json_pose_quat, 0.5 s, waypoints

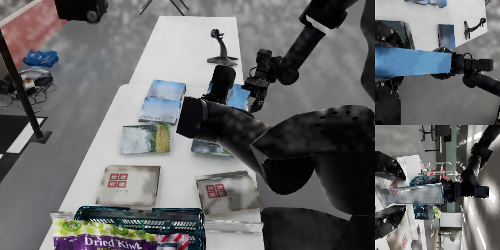R 276 -220 175, 43 90 0, 90 -43 1, 45. L 339 -91 213, -34 -72 -60, -91 42 1, 44. Camera 443 616 764, 2 -78 -63, -100 -3 0
{"right": {"position": [0.276, -0.220, 0.175], "rotation": [0.375, -0.597, -0.379, -0.600], "gripper": 0.045}, "left": {"position": [0.339, -0.091, 0.213], "rotation": [0.380, 0.485, -0.752, 0.235], "gripper": 0.044}}

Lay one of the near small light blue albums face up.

{"right": {"position": [0.293, -0.206, 0.225], "rotation": [0.331, -0.665, -0.429, -0.515], "gripper": 0.077}, "left": {"position": [0.341, -0.092, 0.214], "rotation": [0.379, 0.487, -0.749, 0.240], "gripper": 0.031}}
